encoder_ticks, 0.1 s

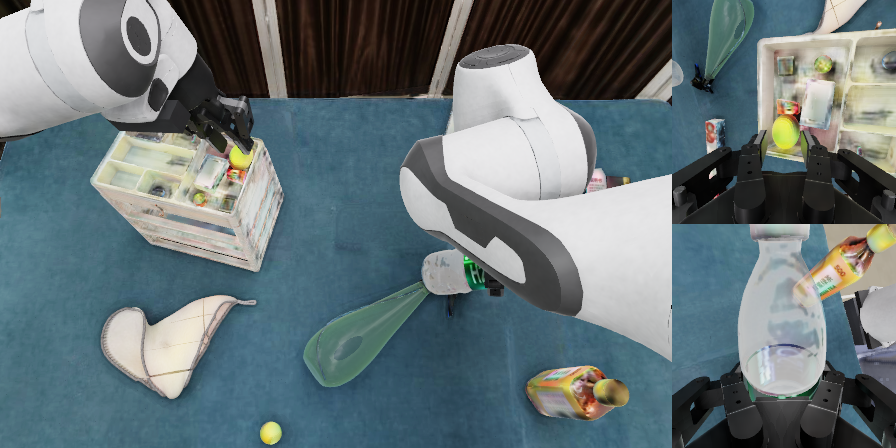R joints -16 3 25 -133 -11 108 70, 388 -225 171, -42 -24 -88, -90 21 38, 59. L joints -21 2 18 -120 -21 117 155, 531 160 264, -7 -30 -95, 20 93 -31, 35. Camera 176 -3 860, 37 2 -93, 4 -100 0
1867,2080,2333,535,1920,3274,2847,59,1810,2075,2257,683,1807,3379,3812,35

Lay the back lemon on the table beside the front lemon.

1899,2078,2352,523,1880,3149,3055,19,1809,2086,2256,681,1798,3392,3819,35
